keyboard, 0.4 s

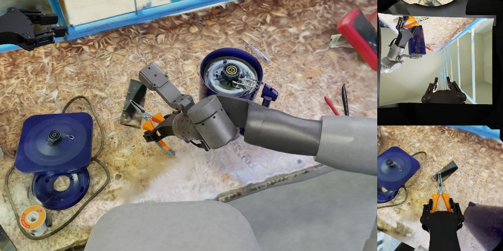R -51 736 443, -42 79 44, 71 -1 70, 56. L -227 470 492, 79 34 52, -55 0 84, 29. Camera 803, 2 85 52, 100 -3 0

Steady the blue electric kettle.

R> a1 f10 w1 x7
